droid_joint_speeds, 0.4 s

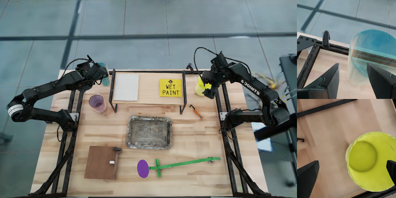R joints -64 68 49 -54 -11 -44, 204 -329 119, 17 31 -93, 94 -34 5, 81. L joints 37 71 51 -44 -42 -59, 258 317 176, 73 15 -66, 28 -96 9, 34. Camera -300 -7 1038, 42 1 -91, 0 -100 -1

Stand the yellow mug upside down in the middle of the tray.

[-0.08, 0.09, 0.06, -0.09, -0.05, -0.07, 0.00, 0.00, 0.00, 0.00, 0.00, 0.00, 0.00, 0.56]
